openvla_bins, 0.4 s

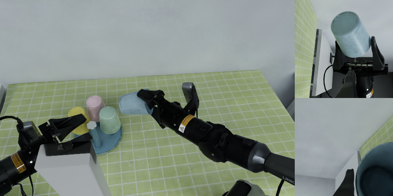R 2 12 603, -69 -38 61, 34 57 74, 75. L -156 74 514, 75 -48 45, 0 -69 -72, 69. Camera 727, 0 -65 -76

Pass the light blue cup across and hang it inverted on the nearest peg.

111 138 109 118 97 132 156 128 128 128 128 128 128 174
